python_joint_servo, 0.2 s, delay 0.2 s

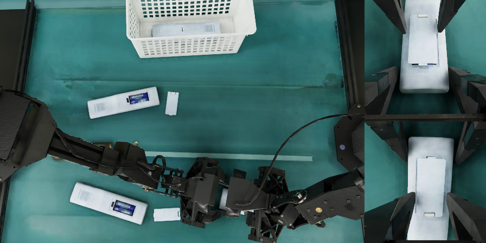R joints 32 4 39 -22 34 59, -144 -147 37, 5 32 -95, 98 -20 -2, 27. L joints -13 35 17 -2 -21 2, -135 -101 13, -19 -83 -52, -97 22 0, 49. Camera -164 3 809, 26 0 -96, 1 -100 0
right.servo_j([0.554, 0.073, 0.679, -0.384, 0.596, 1.036])
right.gripper.move(0.027)
left.servo_j([-0.232, 0.612, 0.290, -0.034, -0.360, 0.030])
left.gripper.move(0.049)

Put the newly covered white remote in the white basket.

right.servo_j([0.559, 0.081, 0.682, -0.382, 0.590, 1.037])
right.gripper.move(0.021)
left.gripper.move(0.043)
